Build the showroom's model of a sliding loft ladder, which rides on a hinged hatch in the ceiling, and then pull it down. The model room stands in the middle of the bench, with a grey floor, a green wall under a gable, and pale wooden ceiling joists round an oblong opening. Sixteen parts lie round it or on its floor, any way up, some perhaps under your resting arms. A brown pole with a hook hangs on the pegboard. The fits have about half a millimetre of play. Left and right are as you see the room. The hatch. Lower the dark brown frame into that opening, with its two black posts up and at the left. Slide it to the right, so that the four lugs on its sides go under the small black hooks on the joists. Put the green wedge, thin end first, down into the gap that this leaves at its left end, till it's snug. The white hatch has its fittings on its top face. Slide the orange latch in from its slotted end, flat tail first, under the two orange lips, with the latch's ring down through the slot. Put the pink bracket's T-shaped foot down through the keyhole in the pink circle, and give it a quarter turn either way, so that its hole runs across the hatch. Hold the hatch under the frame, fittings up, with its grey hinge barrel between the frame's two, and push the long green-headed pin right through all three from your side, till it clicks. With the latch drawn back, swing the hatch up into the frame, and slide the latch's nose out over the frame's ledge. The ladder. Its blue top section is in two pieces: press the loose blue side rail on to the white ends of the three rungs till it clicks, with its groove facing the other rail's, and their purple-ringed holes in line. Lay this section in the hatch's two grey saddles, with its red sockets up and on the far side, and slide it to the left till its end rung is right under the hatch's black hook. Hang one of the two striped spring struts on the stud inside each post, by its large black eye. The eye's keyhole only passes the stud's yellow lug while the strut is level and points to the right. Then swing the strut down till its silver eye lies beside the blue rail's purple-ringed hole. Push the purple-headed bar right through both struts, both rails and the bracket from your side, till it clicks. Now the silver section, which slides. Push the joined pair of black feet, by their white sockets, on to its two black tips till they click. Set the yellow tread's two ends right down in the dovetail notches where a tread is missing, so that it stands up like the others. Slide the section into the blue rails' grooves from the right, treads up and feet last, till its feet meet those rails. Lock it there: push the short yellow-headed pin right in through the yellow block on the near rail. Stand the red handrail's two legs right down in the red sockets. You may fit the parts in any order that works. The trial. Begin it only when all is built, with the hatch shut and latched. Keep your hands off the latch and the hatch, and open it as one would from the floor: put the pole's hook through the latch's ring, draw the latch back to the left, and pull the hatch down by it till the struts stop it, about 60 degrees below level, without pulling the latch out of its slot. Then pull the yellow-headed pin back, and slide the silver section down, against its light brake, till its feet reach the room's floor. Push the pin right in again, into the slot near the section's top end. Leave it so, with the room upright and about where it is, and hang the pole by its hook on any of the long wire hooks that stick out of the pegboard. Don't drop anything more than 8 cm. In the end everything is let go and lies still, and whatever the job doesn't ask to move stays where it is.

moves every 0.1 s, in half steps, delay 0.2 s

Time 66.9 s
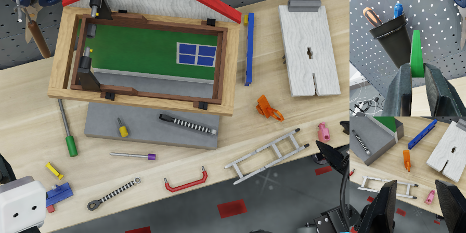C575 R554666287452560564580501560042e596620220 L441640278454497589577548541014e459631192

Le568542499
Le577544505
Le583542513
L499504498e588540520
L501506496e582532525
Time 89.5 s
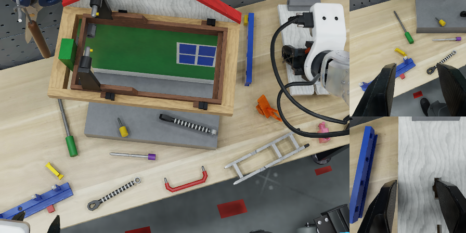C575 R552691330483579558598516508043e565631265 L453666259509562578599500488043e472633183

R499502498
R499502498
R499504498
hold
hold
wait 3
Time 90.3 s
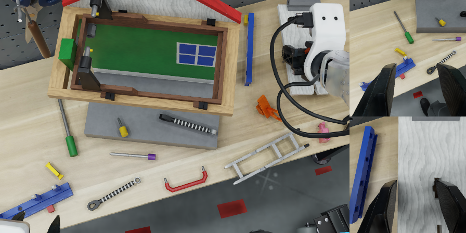C575 R552691330483579558598516508043e565631265 L453666259509562578599500488043e472633183

R499502498500500500460
R499502498500500500460
R499500498502500500460
R499502498500500500460
R499500498500500500460
hold
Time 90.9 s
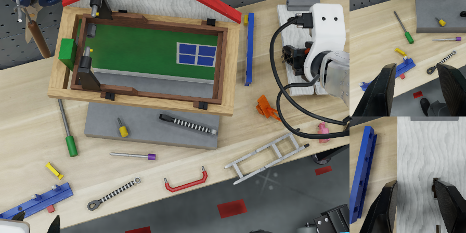C575 R552691330483579559599515508040e565632265 L453666259509562578599500488043e472633183

hold
hold
hold
hold
R505484489
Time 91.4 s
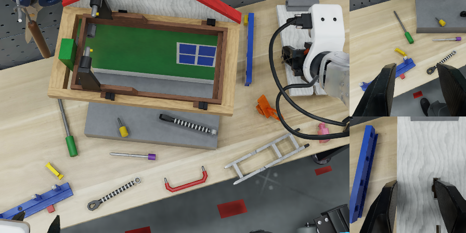C575 R552691330483579559599515508040e566632263 L453666259509562578599500488043e472633183

R508466475
R507448471
R505434481
R499440504511500505490
R498456516512500503490
R503474519508502502490
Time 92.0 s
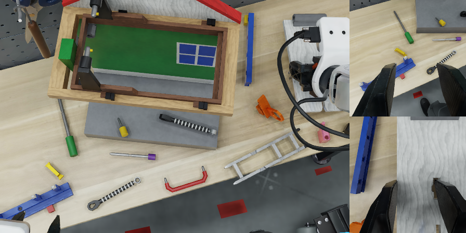C575 R553686321483582555599515509040e572635257 L453666259509562578599500488043e472633183

R506480518508504500490
R506480518508504500490
R505480520508504500490
R502484515506502501490
R501488513
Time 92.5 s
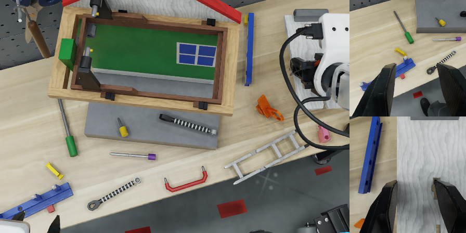C575 R553684322483581556599515508040e572635257 L453666259509562578599500488043e472633183

R500492506
R499496504
hold
hold
hold
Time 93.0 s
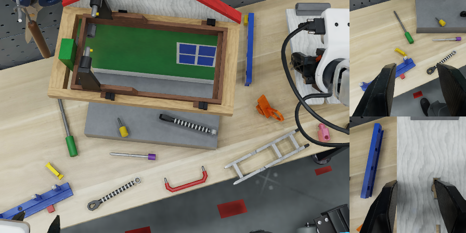C575 R553683324483580558599515508040e574635255 L453666259509562578599500488043e471633183

hold
R513508474508488502490 L507494506504510509500
R524516448517476504490 L514488510510520517500
R517514449517474504490 L516490510510522517500
R498496460524470504490 L518488511510524519500
R495486464529466501490 L518488511511528523500
R494482459530462497490 L522486512512532528500
R484476465532460498490 L524486512513534528500
